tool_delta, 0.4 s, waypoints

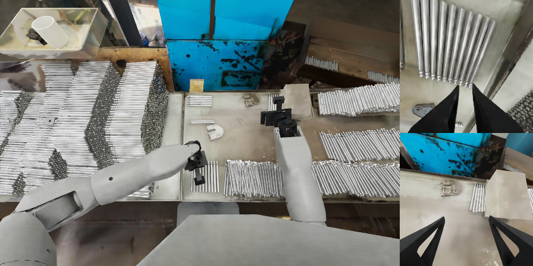R 365 720 432, 11 63 77, 98 -17 1, 89. L -25 784 177, 1 100 0, -97 1 -25, 25. Base. Head 0 66. Camera 840, -1 91 40, 100 1 0

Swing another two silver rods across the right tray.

R500500500 L537517520500500527499 B500500500
